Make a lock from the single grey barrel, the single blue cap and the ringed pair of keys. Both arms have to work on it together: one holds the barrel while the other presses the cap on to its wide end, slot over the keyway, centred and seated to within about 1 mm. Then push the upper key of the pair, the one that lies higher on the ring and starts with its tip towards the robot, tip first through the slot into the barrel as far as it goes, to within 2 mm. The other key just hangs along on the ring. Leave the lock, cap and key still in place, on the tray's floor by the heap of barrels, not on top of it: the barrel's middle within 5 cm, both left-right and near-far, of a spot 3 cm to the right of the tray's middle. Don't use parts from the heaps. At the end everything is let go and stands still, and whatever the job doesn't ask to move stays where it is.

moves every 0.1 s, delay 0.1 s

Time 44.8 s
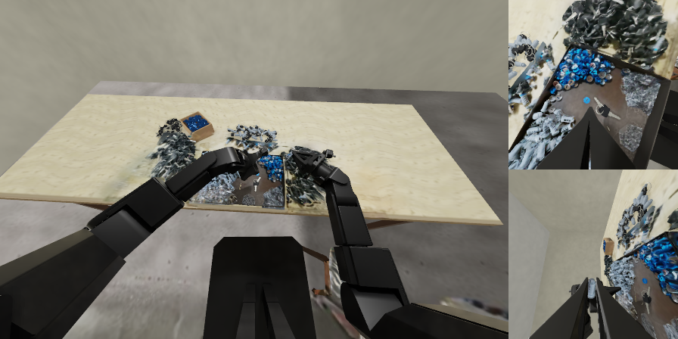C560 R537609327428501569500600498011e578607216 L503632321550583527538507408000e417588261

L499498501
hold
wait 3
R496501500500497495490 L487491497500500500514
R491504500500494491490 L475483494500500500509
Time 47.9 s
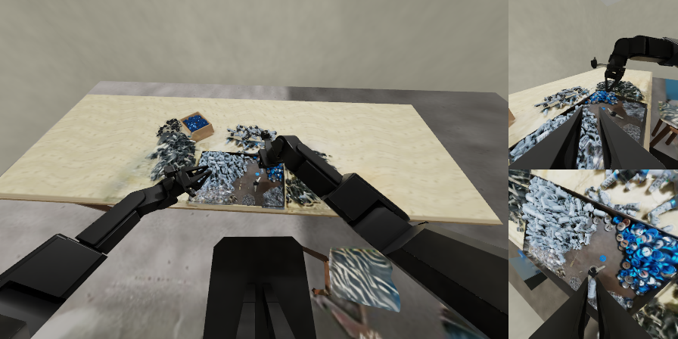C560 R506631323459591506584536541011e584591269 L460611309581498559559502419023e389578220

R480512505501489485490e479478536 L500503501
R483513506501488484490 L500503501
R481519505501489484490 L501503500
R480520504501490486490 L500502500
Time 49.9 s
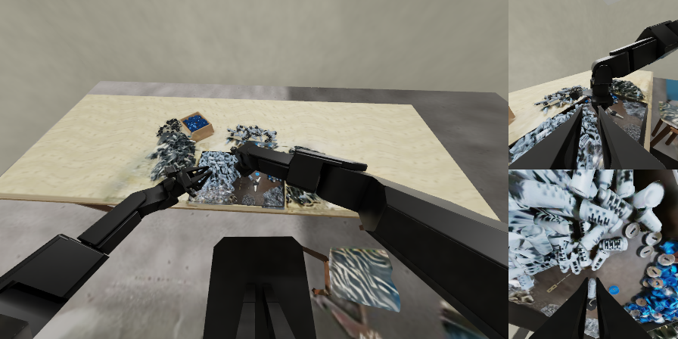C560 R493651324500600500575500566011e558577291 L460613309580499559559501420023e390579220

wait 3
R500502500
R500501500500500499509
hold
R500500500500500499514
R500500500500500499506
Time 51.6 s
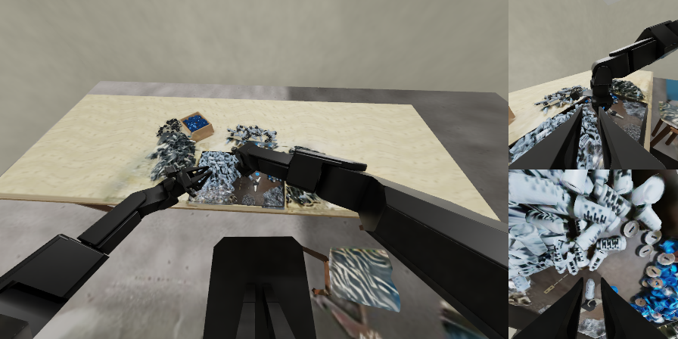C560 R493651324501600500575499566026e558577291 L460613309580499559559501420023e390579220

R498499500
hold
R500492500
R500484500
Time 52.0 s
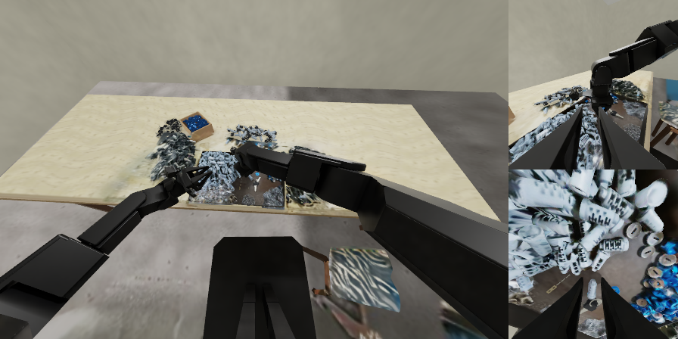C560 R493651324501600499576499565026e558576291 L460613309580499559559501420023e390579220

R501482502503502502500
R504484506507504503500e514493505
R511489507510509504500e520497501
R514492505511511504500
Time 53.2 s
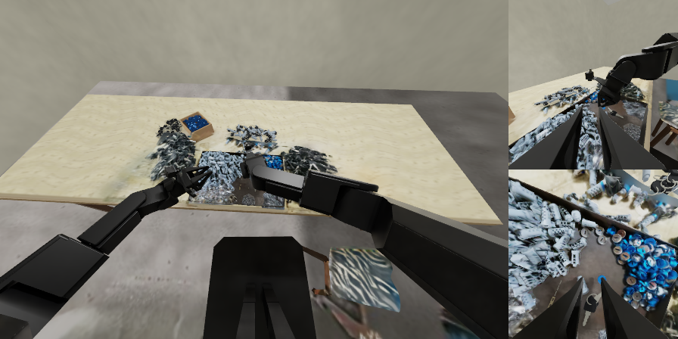C560 R499644327493590542596495526026e568587280 L460613309580499559559501420023e390579220

R511502497505508503500
R508503498506509503500
R510502502510512504500
R506509495504508504500
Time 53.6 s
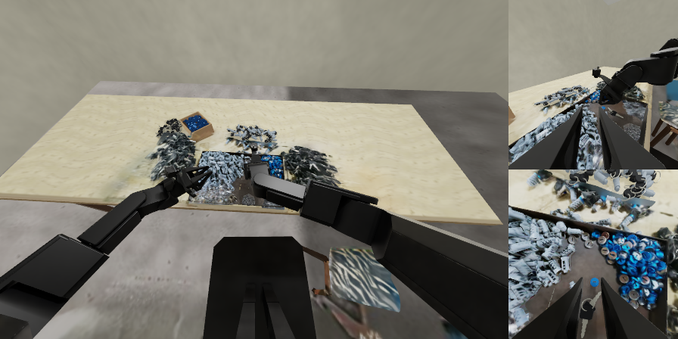C560 R504644329497582557600497509026e569592273 L460613309580499559559501420023e390579220

R499511493499502502500
R500506500
R503505501
R503504500
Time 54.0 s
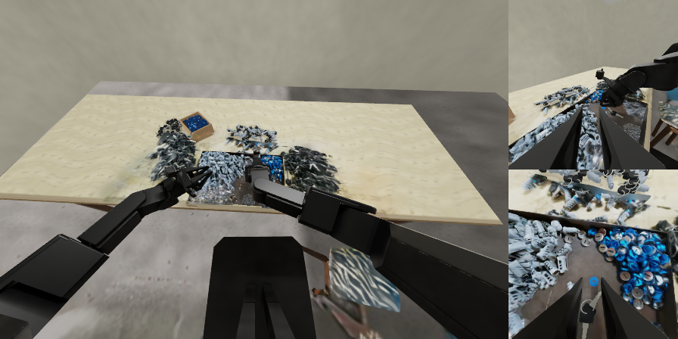C560 R503646327496581558600499508026e568595270 L460613309580499559559501420023e390579220

R502504499
R502504498
R502503498
R501503498
R501503499
R501502499
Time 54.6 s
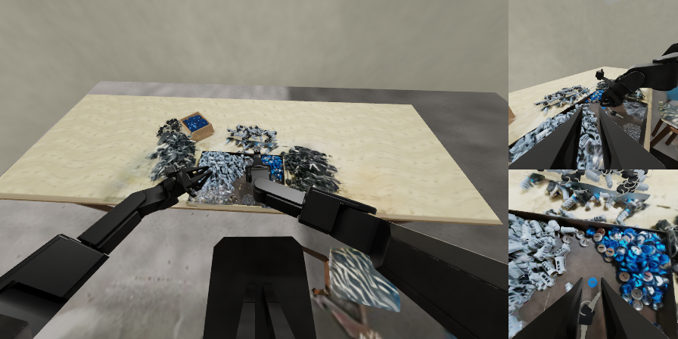C560 R504647327497582557600499507026e568595269 L460613309580499559559501420023e390579220

hold
hold
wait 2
R500503500
R500506500
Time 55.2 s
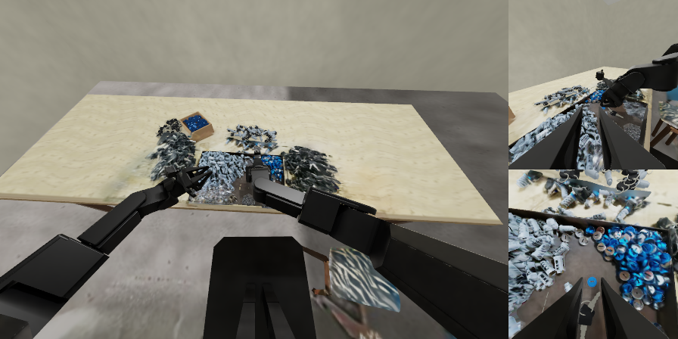C560 R504647327497582557600499507026e568595269 L460613309580499559559501420023e390579220

R501506499
R500506499
R499506501
R500505500
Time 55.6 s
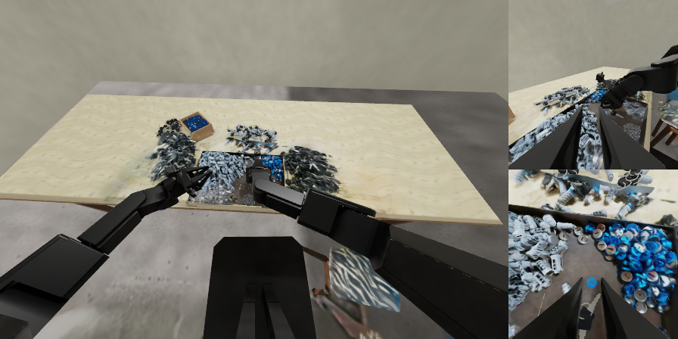C560 R504650327496582557600499507026e568596268 L460613309580499559559501420023e390579220

R501504500
R500504500
R500503500
hold
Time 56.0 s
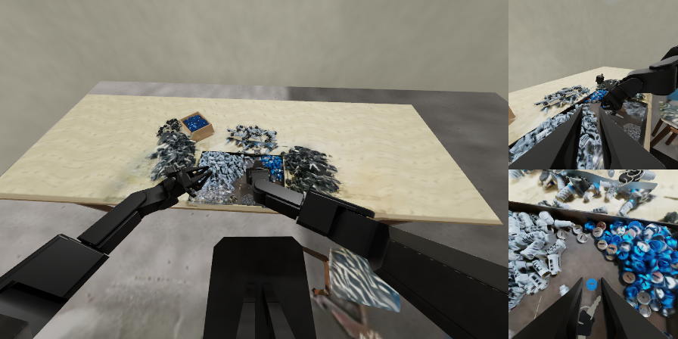C560 R504651327497582557600499507026e568596268 L460613309580499559559501420023e390579220

hold
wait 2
R500500501
R500501501
R500502501
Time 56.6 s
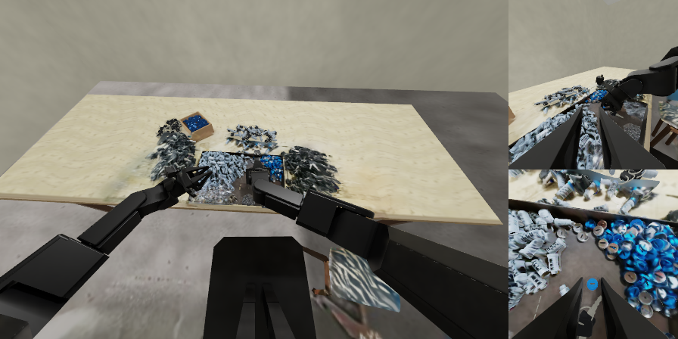C560 R504652327497582557600499507026e567596267 L460613309580499559559501420023e390579220

R500501500
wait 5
R501502498
R501502498500500500494
R501502498500500500494
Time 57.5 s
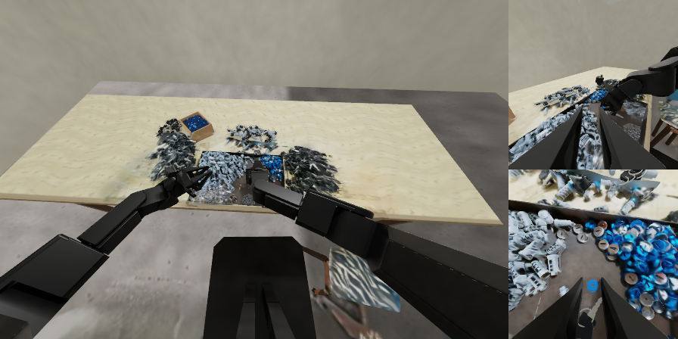C560 R503652327496582558600499507024e567596267 L460613309580499559559501420023e390579220

R502502499
R503501499
R503501499
R502501499
R501501499499501500494
R502501499499501500494
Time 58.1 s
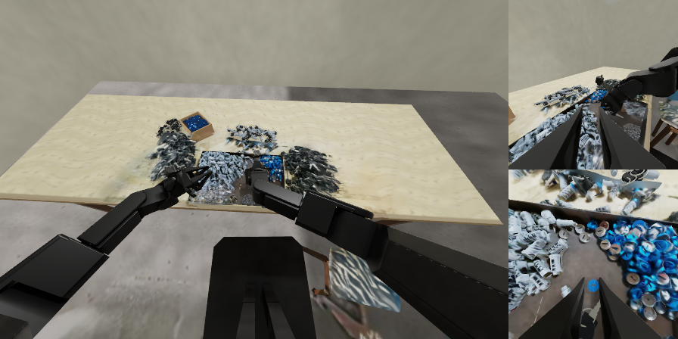C560 R503652327496581558600500508019e567596267 L460613309580499559559501420023e390579220

R502501500
hold
hold
hold
R501500500500500499484
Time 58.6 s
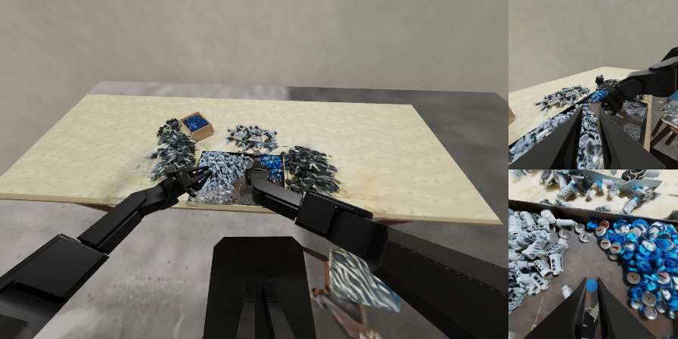C560 R503652327496582558600500507016e567596267 L460613309580499559559501420023e390579220

R501501500500500499484
R501500500500500499485
R501500500500500499485
R501500500500500500485
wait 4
R501495500 L504500500
R501490500 L508500500
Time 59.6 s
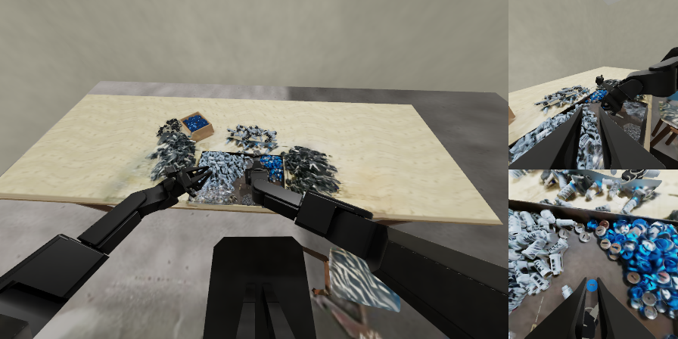C560 R503652327496582557600500507015e567596267 L460613310580499560560501420023e390579220

R502483501 L512499499
R501477504502498502490 L513497498
R501468507501496510490 L514496497
R500459510500494516490 L516496495
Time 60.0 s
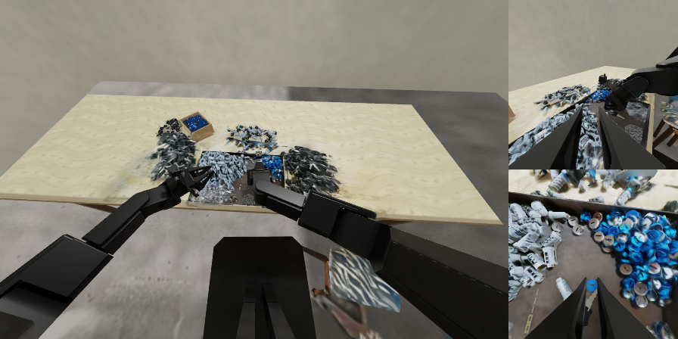C560 R505651324496585553600501507015e570596267 L462613310579500561561501421023e391580220

R504453512499495519490 L517497495
R504452510499495519490 L518498494
R501456510500496519490 L517498494
R499462508499496519490 L517497494
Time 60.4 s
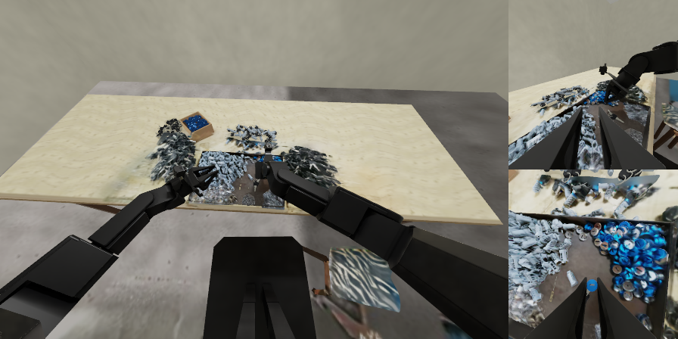C560 R508640325473585545596524512015e583594265 L466613311579499561561501421023e393582220

R498471505498496519490 L517497494
R500475504498495519490 L517497494
R501476505497496518490 L517497493
R502476507497497518490e510501488 L517498494
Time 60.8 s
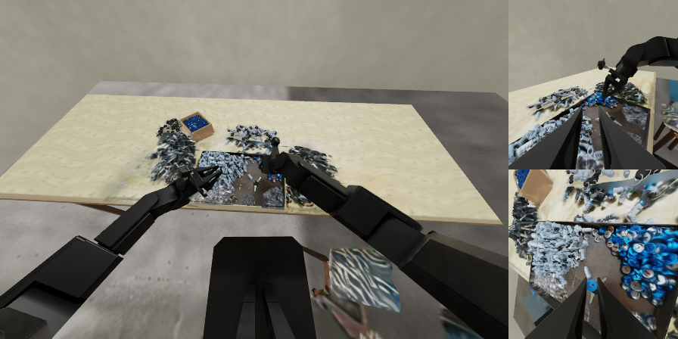C560 R508633325447577534584552515015e591593261 L470613310579499561561501421023e395584220

R499476507498496518490e506502490 L517497494
R500481506496497518490 L518497494
R501483507496497517490 L518496495
R503484509496497516490 L519497495
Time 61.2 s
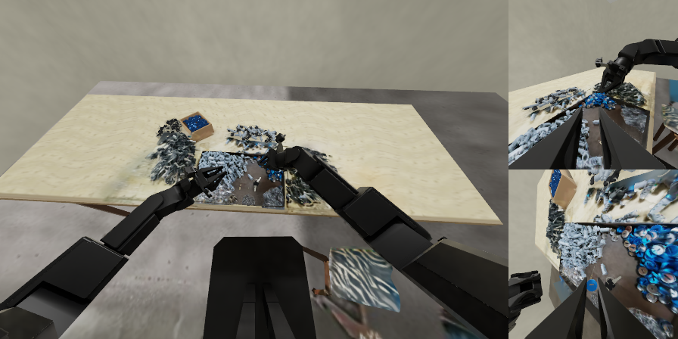C560 R506627325428564525569571516015e594594257 L474613310579500561561501421023e397586220

R502486507496497516490 L518497497
R502488507496497516490 L518496499
R501488506495496517490 L518495501
R499489507495497517490 L518494503
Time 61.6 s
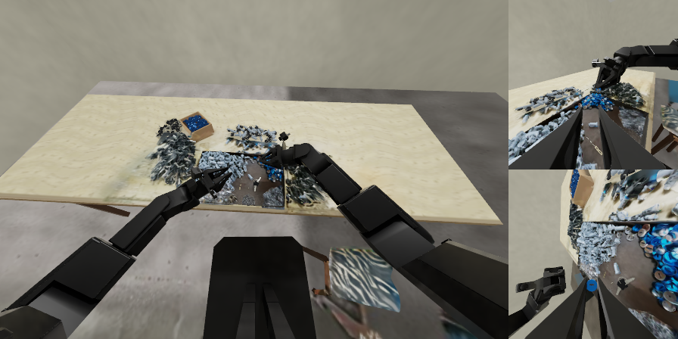C560 R507623326413547514549586513015e594594256 L479614309579500561561500421023e399588220

R498488508495497517490 L518492506502502499500
R494485507495496518490 L517491510503502499500
R494484509496496518490 L517492512
R495483510497497518490 L517496512
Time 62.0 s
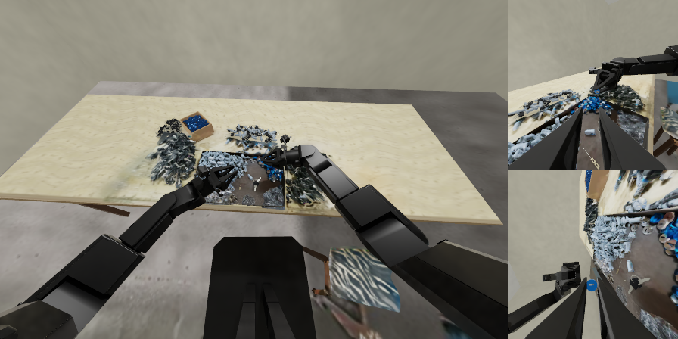C560 R507621325403525504525597505015e592595256 L484613311580499560560500420023e403591223

R495481512497497517490 L518498512
R494479513497496517490 L517498513
R494482513500498511490 L517497513
R494486513502501504490 L517497513
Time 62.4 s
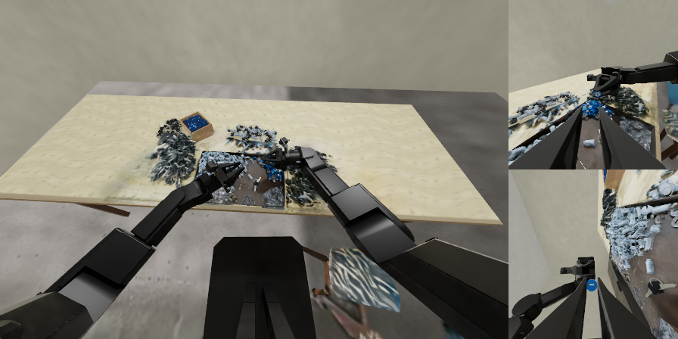C560 R507619326400502497502600497015e587597258 L490613316580498560560500420023e407594227

R496486509503501501490 L517497512
R496484508503500501490 L516497512
R496484508504500501490 L515497511
R496484508504500502490e503493510 L514497511
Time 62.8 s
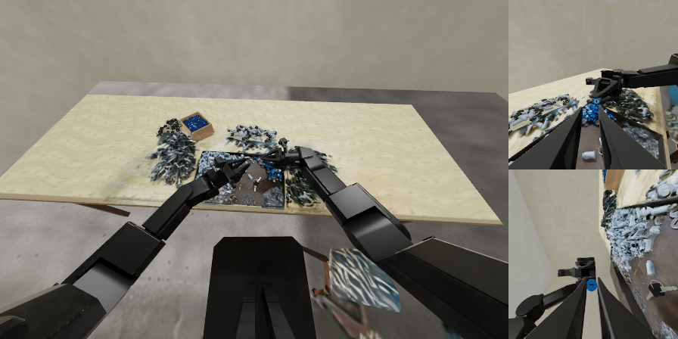C560 R507619326400502498502600496015e586596259 L495613319580498560560500420023e411596231

R496485507504500502490e504493510 L510497507
R496492501502498499490 L508497507
L508498507
L510497508
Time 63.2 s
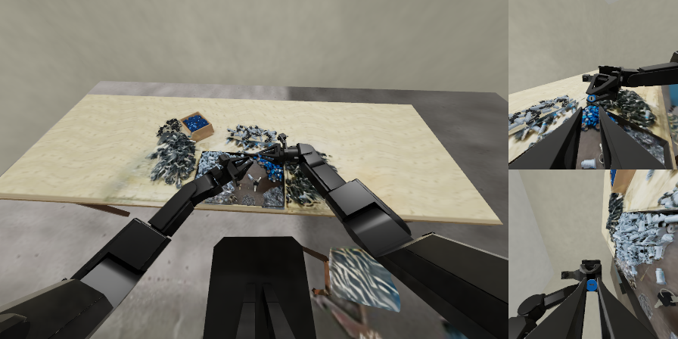C560 R505615328400500498500600499015e586595261 L498613321580498560560500420023e413597233

L510496507
L510496507
L510497507
L508496506
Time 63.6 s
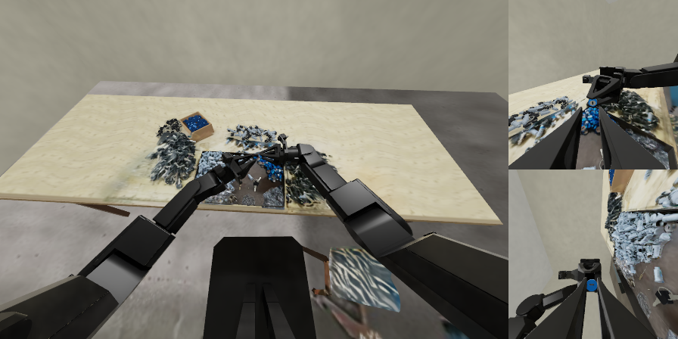C560 R505615328400501498501600499015e587595261 L501613323580498560560500420023e415597234

L505497504
L503498503
L503497503
L503497503
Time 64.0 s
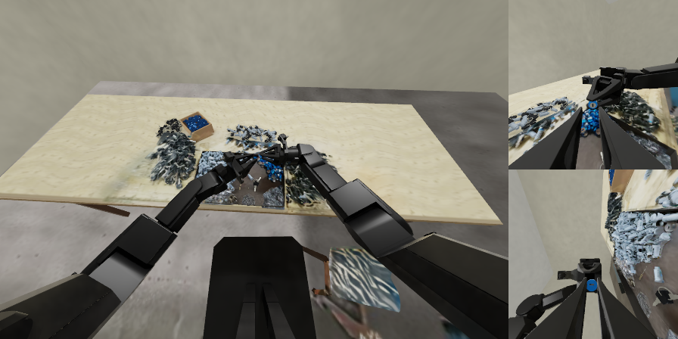C560 R505615328400501498501600499015e587595261 L501613323580498560560500420023e416598235

L503496503
L502497502
L502498501
hold
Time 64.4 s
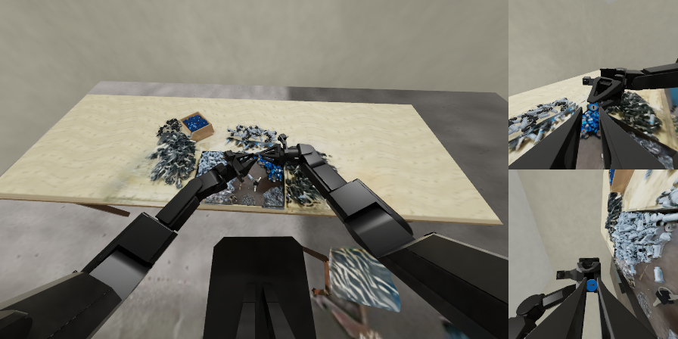C560 R505615328400501498501600499015e587595261 L502612324580498560560501420023e416597236

hold
hold
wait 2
L502502500
L504504501499500500500
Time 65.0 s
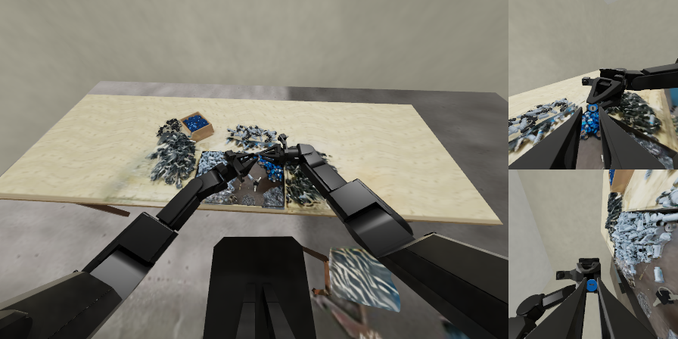C560 R505615328400501498501600499015e587595261 L502613324580498559559501420023e417598237

L505505501
L505504501498500500500
L504505502
L504503502
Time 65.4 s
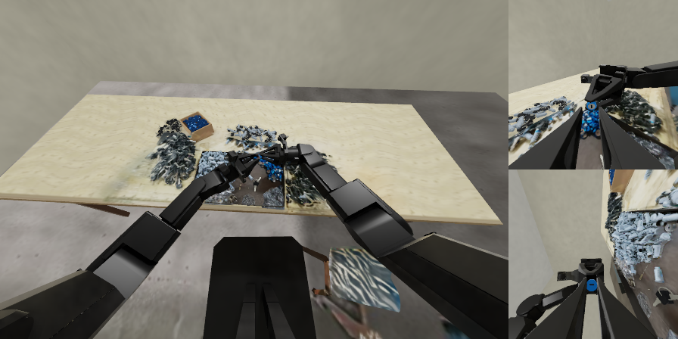C560 R505615328400501498501600499015e587595261 L503615325580500559559500420023e418598237

L503502501
hold
hold
hold
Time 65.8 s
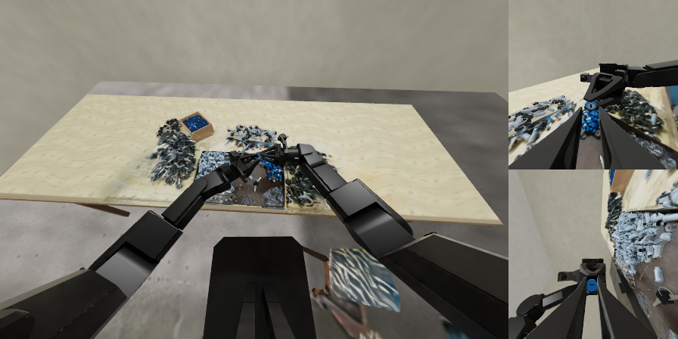C560 R505615328400501498501600499015e587595261 L504616325580500559559500420023e419598238

L501498500
L502498501
L503497501
L503497502
L503498502
L503498503
L504499502
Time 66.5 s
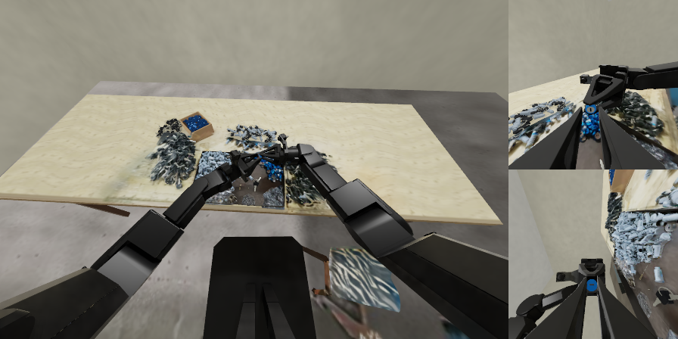C560 R505615328400501498501600499015e587595261 L505615326580500559559500420023e419599238

L503499502
L502500501
hold
hold
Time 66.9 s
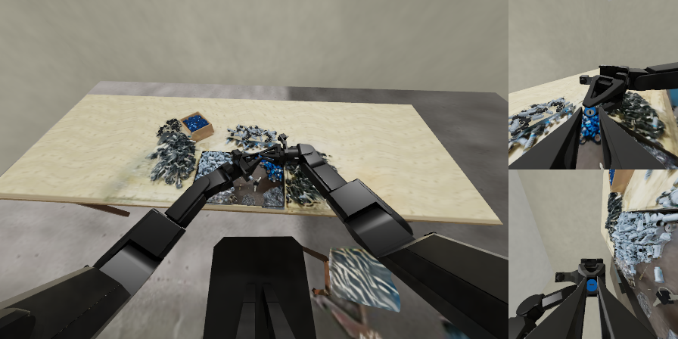C560 R505615328400501498501600499015e587595261 L506615326580500559559499420023e420599239

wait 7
L500499500499501500491
L500499500500501500491
L499499501500500500495
hold
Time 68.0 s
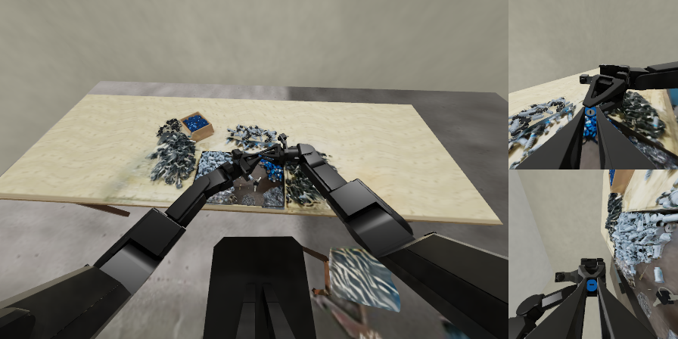C560 R505615328400501498501600499015e587595261 L507615327581500559559500419016e420599240

hold
hold
L499499500500500500484
L499499500500500500484
L499499500500500500485
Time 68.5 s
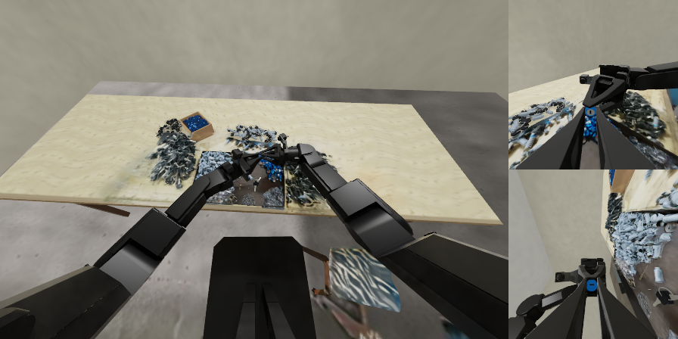C560 R505615328400501498501600499015e587595261 L507615327581500559559500419015e420599240

L499499500500500500485
L500499500500500500485
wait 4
R500500500500500500507
hold
hold
hold
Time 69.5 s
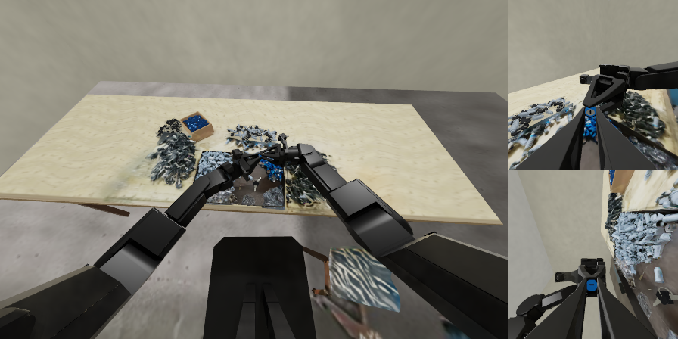C560 R505615328400501498501600499015e587595261 L507615327581500559559500419015e420599240

hold
R500500500500500500514
R500500500500500500505
hold
